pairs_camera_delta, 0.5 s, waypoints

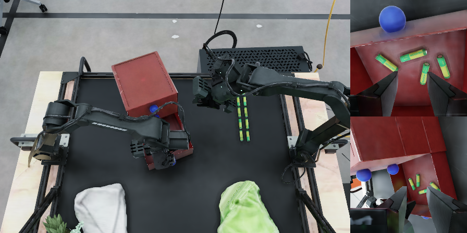R 76 -46 951, -71 28 65, 71 31 64, 21. L -47 109 1007, 8 24 97, -98 20 3, 30. Camera 1037, -1 -42 -91

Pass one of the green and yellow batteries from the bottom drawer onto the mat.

R: position x=+23 y=+20 z=+8 rotation rx=-0.1 ry=-2.1 rz=+0.8 grip=+1 | L: position x=-9 y=-9 z=+13 rotation rx=-4.1 ry=+0.4 rz=+3.0 grip=-5
